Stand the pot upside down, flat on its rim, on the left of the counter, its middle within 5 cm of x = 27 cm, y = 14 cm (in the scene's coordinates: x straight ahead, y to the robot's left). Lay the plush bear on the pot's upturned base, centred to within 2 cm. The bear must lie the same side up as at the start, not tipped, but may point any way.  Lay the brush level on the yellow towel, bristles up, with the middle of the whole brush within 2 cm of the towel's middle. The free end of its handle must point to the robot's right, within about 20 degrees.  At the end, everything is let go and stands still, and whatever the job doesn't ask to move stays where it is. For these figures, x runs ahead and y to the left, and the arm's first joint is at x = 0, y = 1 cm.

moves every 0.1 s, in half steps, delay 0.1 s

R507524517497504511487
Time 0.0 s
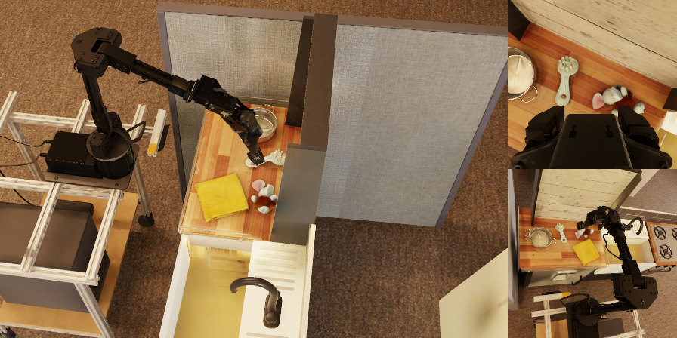C555 R493770448531594512474496597056

R511556528497514524487
R509554531498510521492
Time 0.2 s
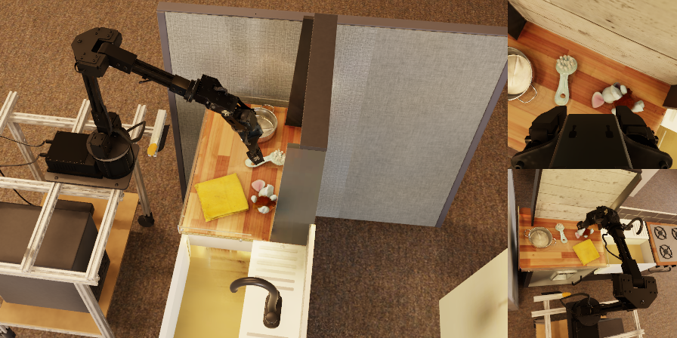C555 R494771449528595509478497597048

R509560535497506524500
R509558529495510525500
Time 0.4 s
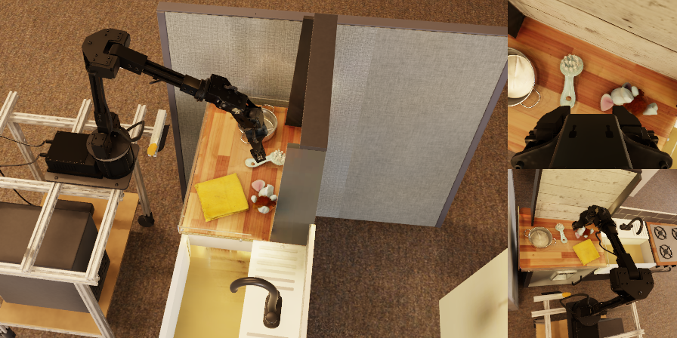C555 R495776453522597507481497598044

R510558533497508524500
R502542520499506517500
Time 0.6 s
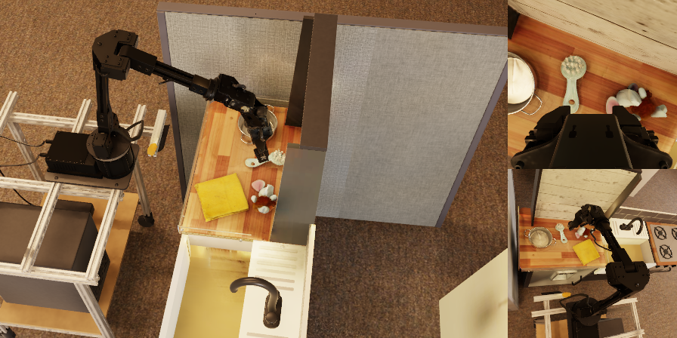C555 R497780455516599505483498599044

R500536513498506515500
R502534512498508515500
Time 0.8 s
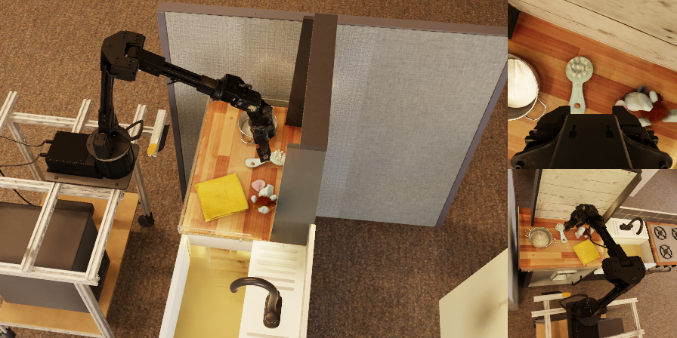C555 R497782457512599505484497599044

R502536514498506515500
R500532513498506513500
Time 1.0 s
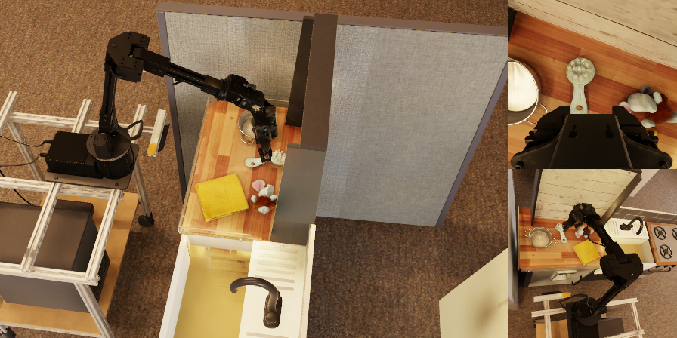C555 R498784459509600504486498599044

R499528509499506511500
R498526507499506511500
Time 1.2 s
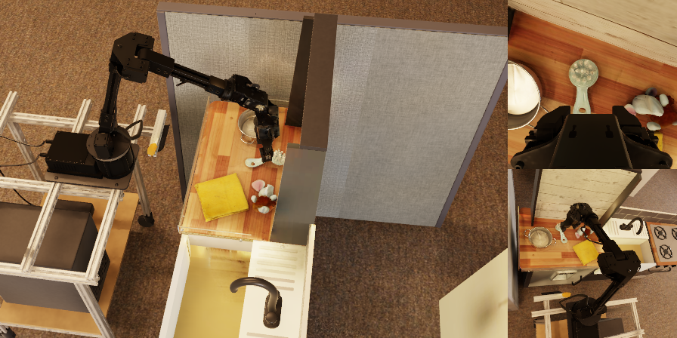C555 R498786460507600503487498599044

R497526505499506511500
R497526505499506511500
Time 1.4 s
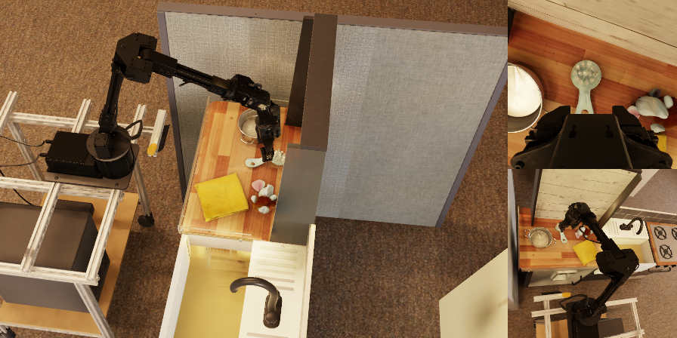C555 R499787461505600503488498599044

R499524504499504511500
R497520503499504509500
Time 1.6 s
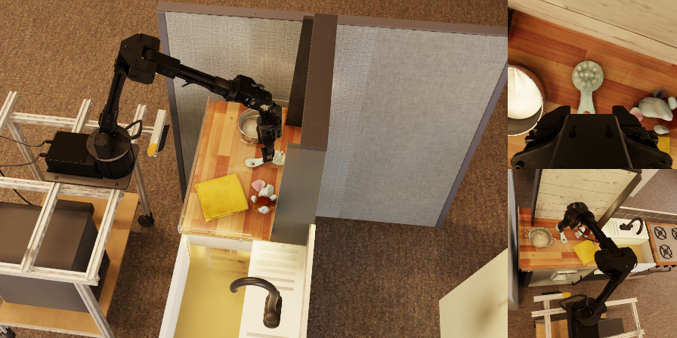C555 R499788462503600503488498599044

R496516499499504504500
R493514498
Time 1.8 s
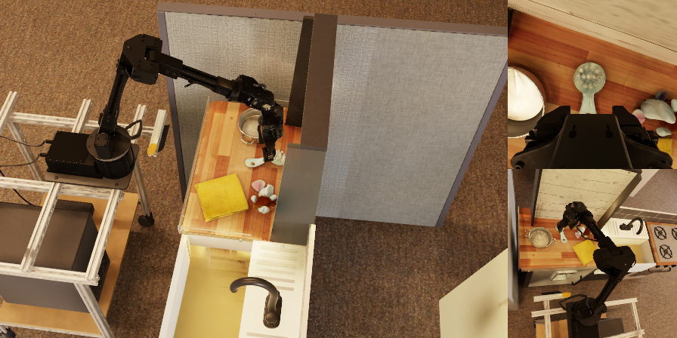C555 R499789462502600502488498599044

R494512495499504504500
R495512497499504504500
R493514498499504504500
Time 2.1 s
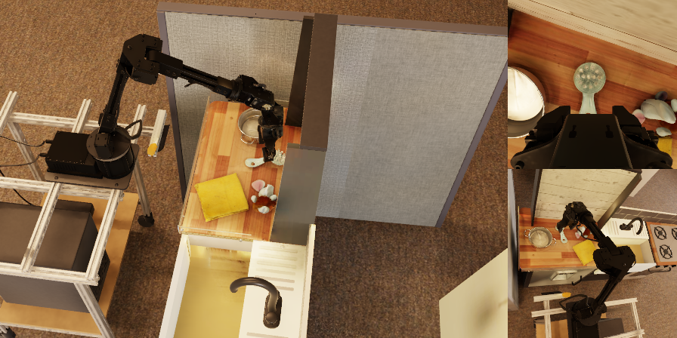C555 R499789462502600502489498599044

R495510497
R497506497
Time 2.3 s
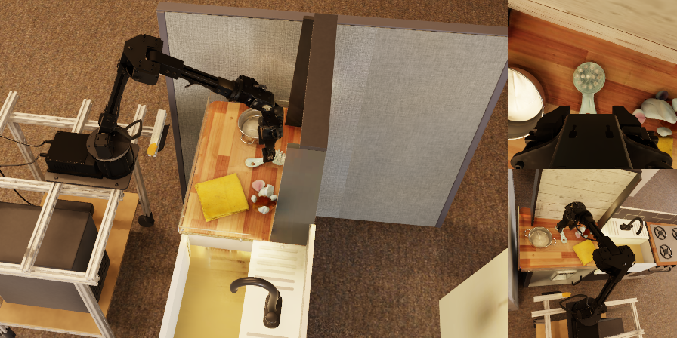C555 R499790462501600502489498599044

R499504498
hold
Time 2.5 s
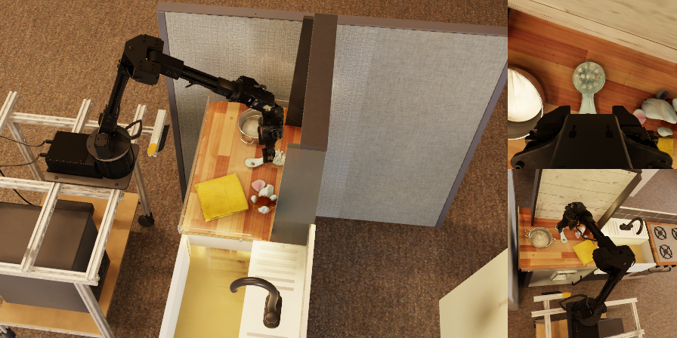C555 R499790462501600502489498599044

hold
hold
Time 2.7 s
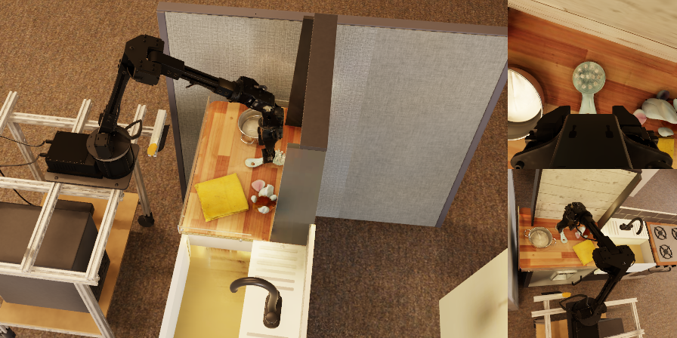C555 R499790462500600502490498599044

hold
R498520501
R497542503500502500500
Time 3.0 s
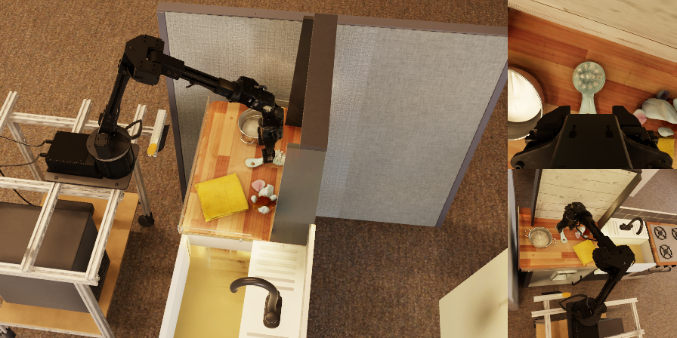C555 R499790462500600502490498599044

R499546502
R494542502
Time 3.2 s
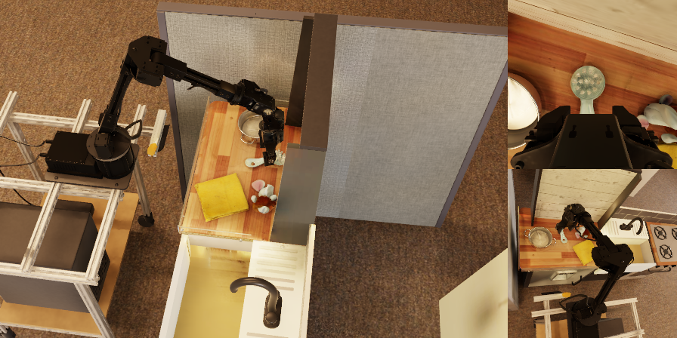C555 R499795462501600502491498600044

R497536503
R497532503
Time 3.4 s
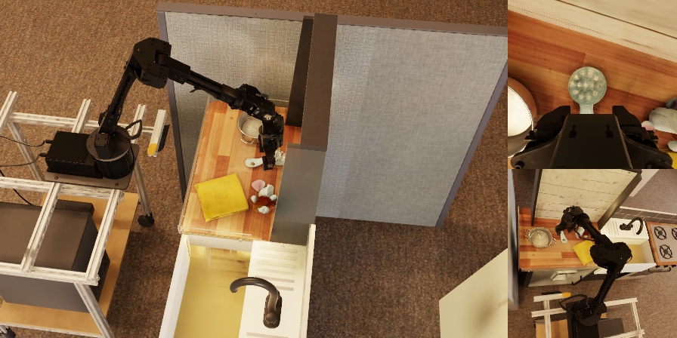C555 R499798462501600502491498600044

R496520501501500502460
R499508502501500502460
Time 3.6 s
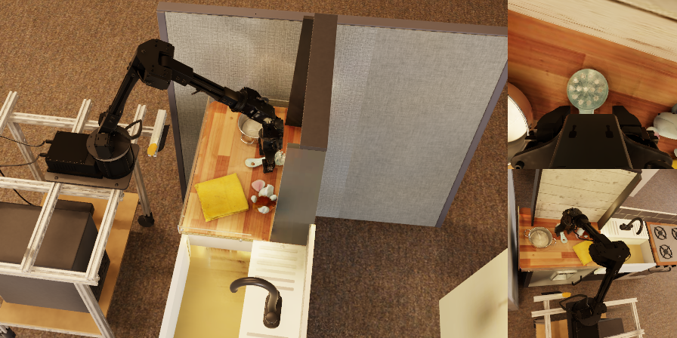C555 R499800462501600502491498600037

R499502502502500499470
R499500502502500499481
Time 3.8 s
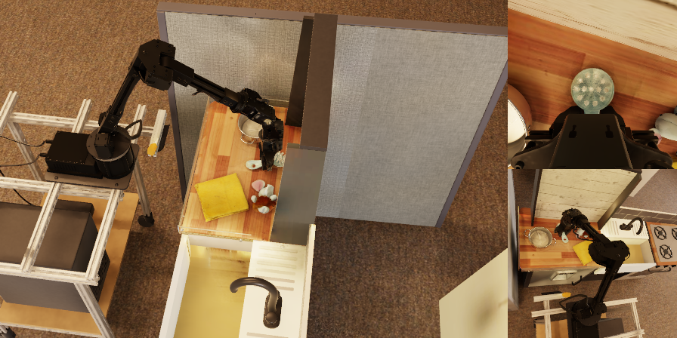C555 R499801462500600502491498600020

R499502502500500500481
R499502502500500500481
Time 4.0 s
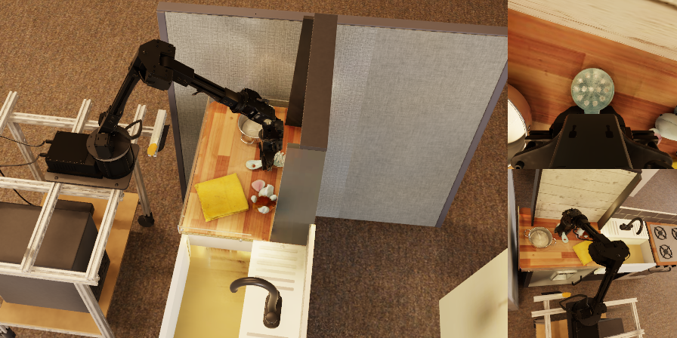C555 R499801462500600502491498600020

R499482502
R501462502
R500450500
R502442501
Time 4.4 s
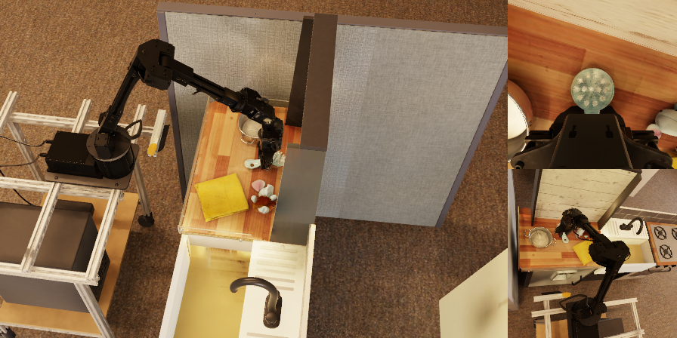C555 R498799462498600502491498600020

R502460499
R506478500
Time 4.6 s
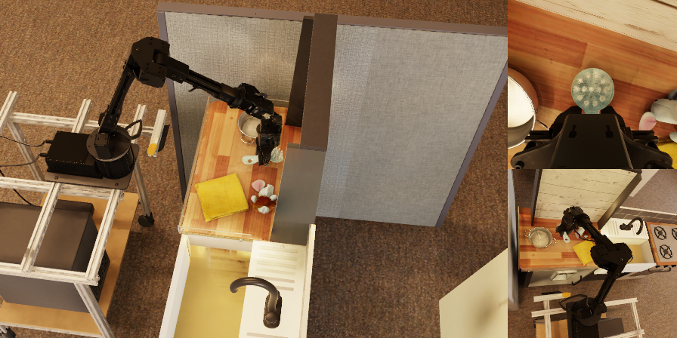C555 R497796462497600502491498600020

R506488500
R506488500
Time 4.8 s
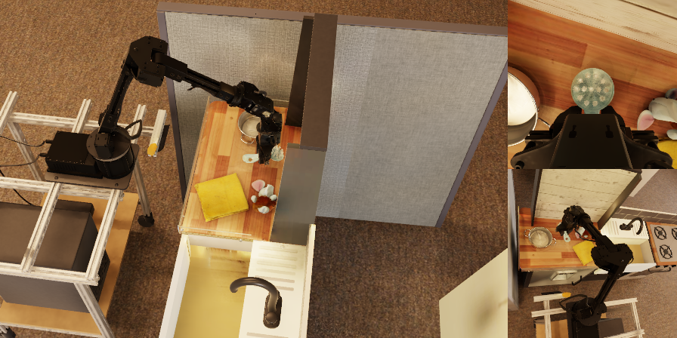C555 R497795462498600502491498600020

R504488501
R504488501
R504492501
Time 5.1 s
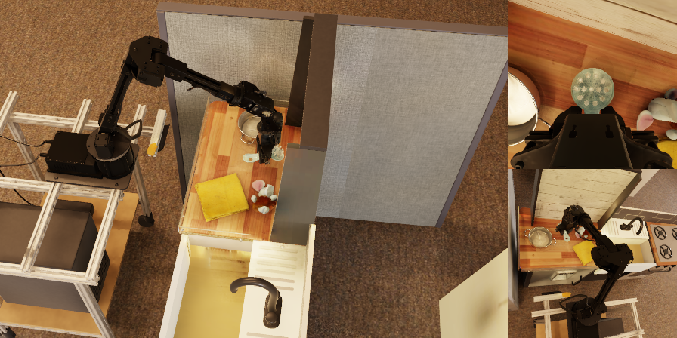C555 R498794462498600502491498600020

R502494501
hold
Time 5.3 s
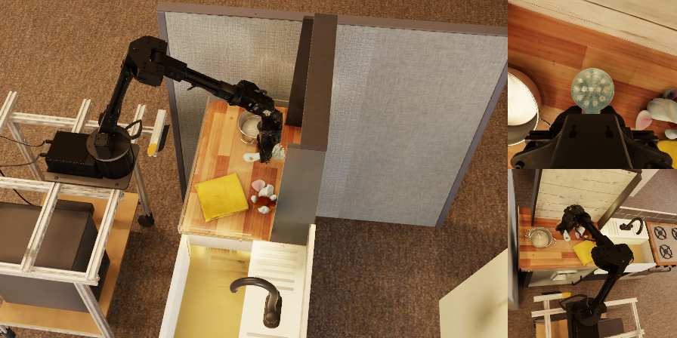C555 R498794462498600502491498600020

hold
hold
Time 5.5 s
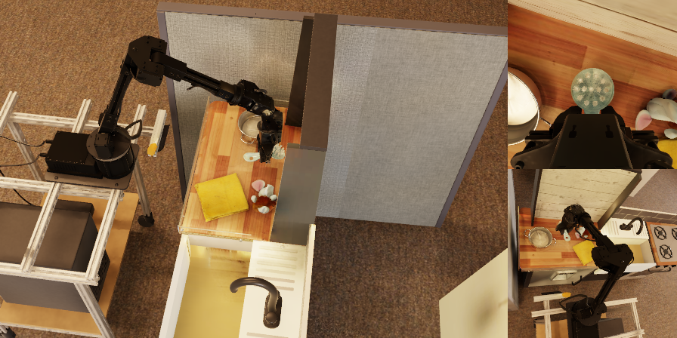C555 R498793462498600502491498600020

hold
R488500489502482499490
R476498476502466499490
R472496469502462499490
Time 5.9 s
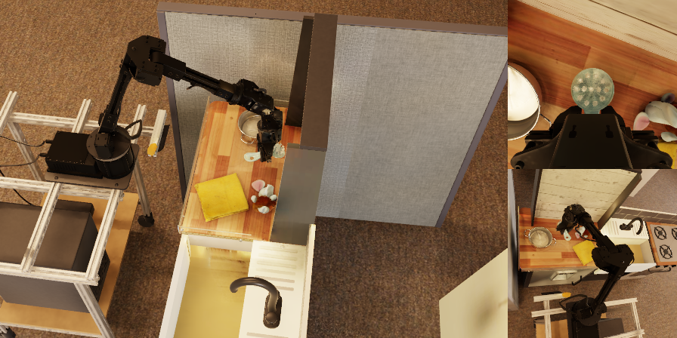C555 R498792462499600502481498598020

R467500466502464501490
R469502461502464501490
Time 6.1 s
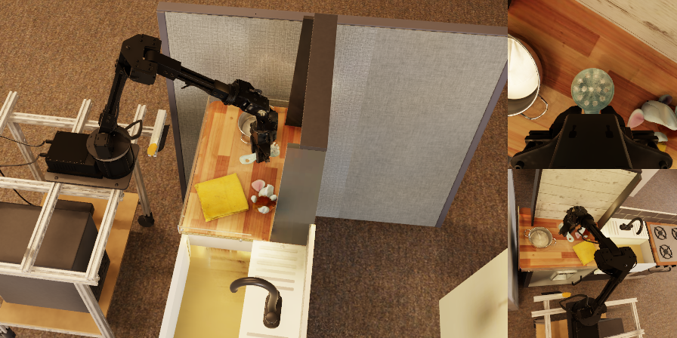C555 R495792460497600502466497594020

R468502464502464501490
R468502464502464499490
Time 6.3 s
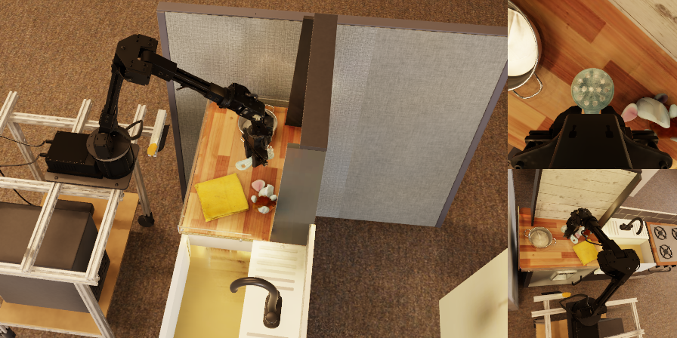C555 R493792457496600502453496588020

R467502462502466499490
R467502462502466499490
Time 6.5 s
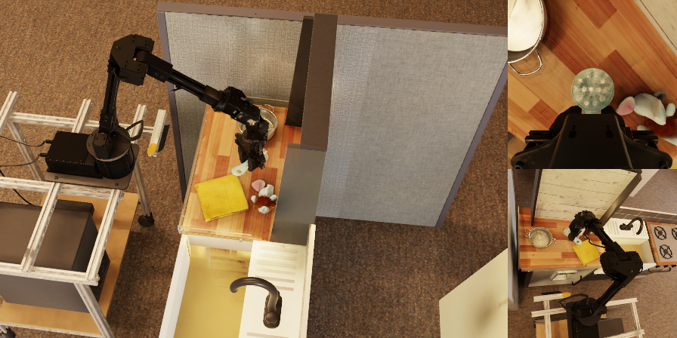C555 R491792454496600502440496580020

R466502464502464501490
R464502465502464501490
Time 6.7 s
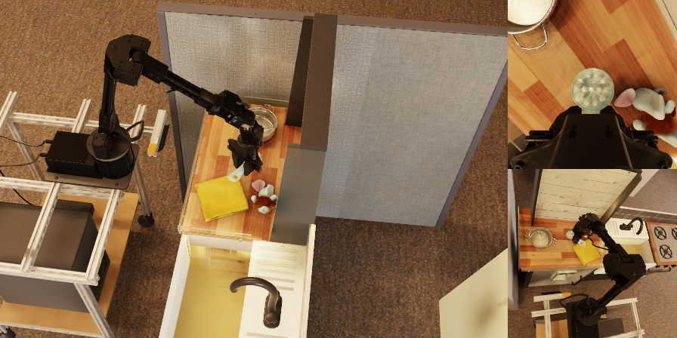C555 R488791451495600502429495570020

R464502465502466501490
R464504463501466502490
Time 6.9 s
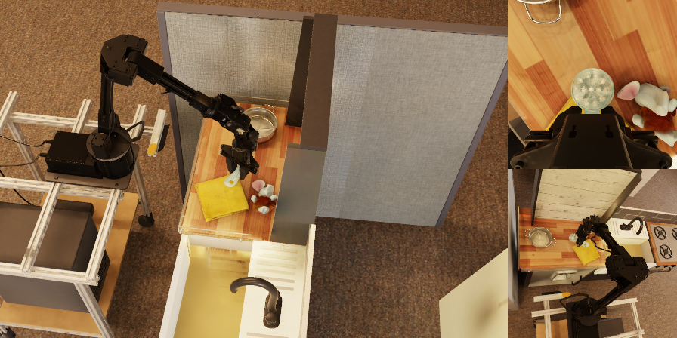C555 R485791449494600502420494559020

R465504462501464502490
R465506462501464502490
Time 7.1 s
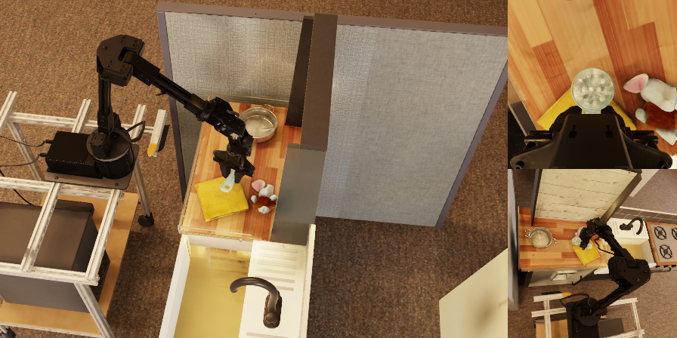C555 R483791446493600502412493548020

R465506462501466502490
R475506474499480502490
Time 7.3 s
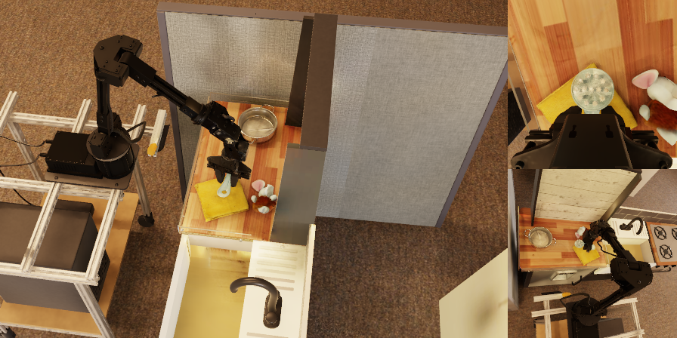C555 R480792444492600502407492535020

R481514481498488501490
R485522484498488501490
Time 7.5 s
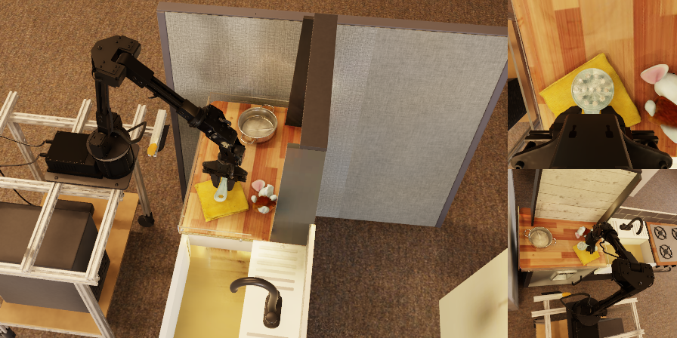C555 R479792442492600501405492529020

R485524484500490500490
R485522486501492502490
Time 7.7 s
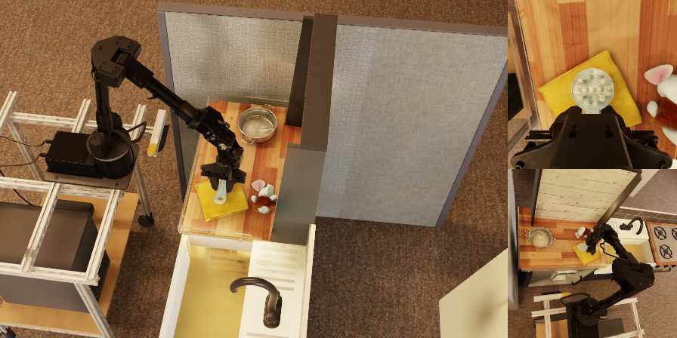C555 R478793441493600500403493524020

R487522491
R490524495
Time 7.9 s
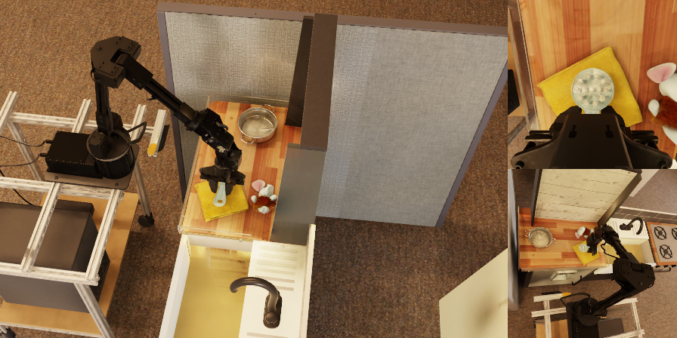C555 R478793440494600500403494522020

R491526497
R491526497
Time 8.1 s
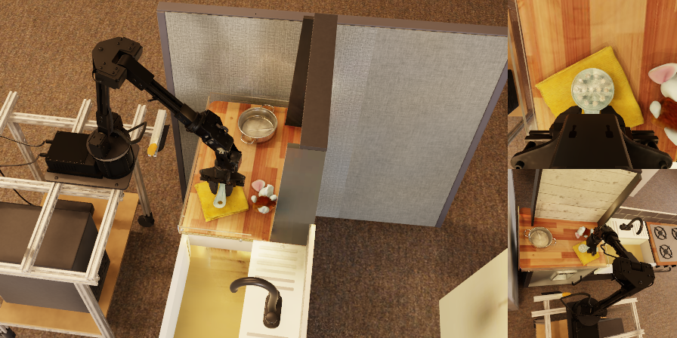C555 R478795440494600500403494522020

R491524497
R491516497499500502523
